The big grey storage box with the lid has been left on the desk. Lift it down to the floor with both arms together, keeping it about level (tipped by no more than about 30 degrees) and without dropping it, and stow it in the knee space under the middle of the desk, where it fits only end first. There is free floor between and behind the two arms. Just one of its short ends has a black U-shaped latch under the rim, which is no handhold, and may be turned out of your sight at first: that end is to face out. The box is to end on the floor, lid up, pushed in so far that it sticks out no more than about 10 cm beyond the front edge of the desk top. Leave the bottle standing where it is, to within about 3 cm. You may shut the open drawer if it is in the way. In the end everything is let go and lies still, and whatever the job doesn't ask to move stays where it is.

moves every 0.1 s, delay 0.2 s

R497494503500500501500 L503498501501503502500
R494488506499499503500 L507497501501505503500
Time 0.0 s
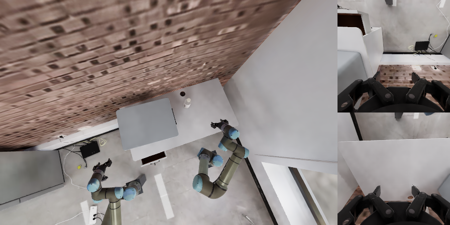C577 R613838307486587546405501470087 L356836217483587546406499466087

R486475513498499506500 L514493503502510506500
R481467518497498508500 L518492504503513508500
R470456528495498511500 L526489506505520512500
R463452533494497513500 L530487507506523513500
R454451540492496516500 L538484508508529516500
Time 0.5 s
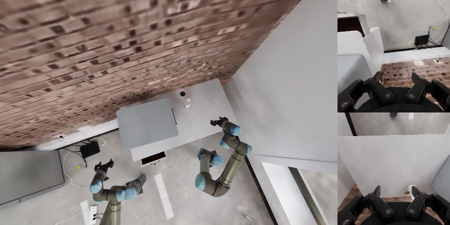C577 R607828312479587544405493468087 L361834218483584551402492479087

R450454541492496517500 L542483509509533517500
R445462544490496517500 L549483511510538519500
R441468544490497517500 L551484511511540519500
R437477544489496517500 L555487511511542519500
R435481543489496517500 L556489510511542519500
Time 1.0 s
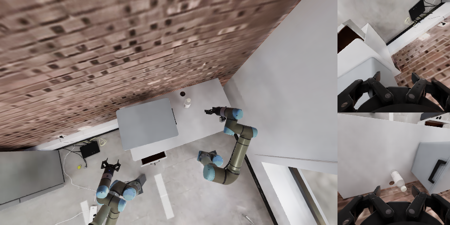C577 R585807330455584531413465466087 L380827222492573568410466526087

R432490542487496517500 L558490509511542519500
R430495540487496516500 L557491508512541519500
R428504537486496516500 L555492509514541519500
R427507535487496516500 L554493510515540519500
R426513532486497516500 L547493512517538518500
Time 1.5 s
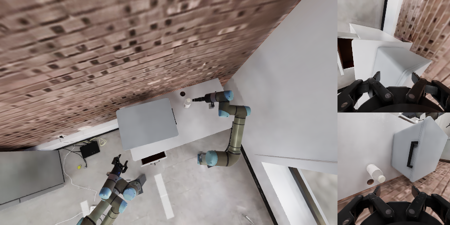C577 R554801350432573512428438470087 L406822227522561576457436563087

R426516530486497515500 L541493512517534516500
R429521525486496514500 L530495513517529514500
R431523523486496513500 L524495512516524512500
R441523517488497511500 L515496511514519509500
R450520513490497510500 L511497509512515507500
